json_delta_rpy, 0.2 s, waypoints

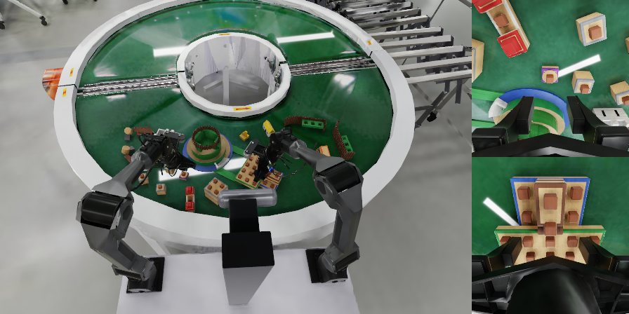R 354 -113 47, 10 18 -98, -85 52 1, 84. L 347 205 101, 26 -9 -96, 31 95 0, 41. Camera -181 28 920, 57 -4 -82, -5 -100 1

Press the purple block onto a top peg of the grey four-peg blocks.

{"right": {"position": {"x": -0.1, "y": 0.1, "z": 0.0}, "rotation": {"roll": 0.0, "pitch": -0.1, "yaw": 0.0}, "grip": 1.00}, "left": {"position": {"x": -0.2, "y": 0.2, "z": 0.0}}}
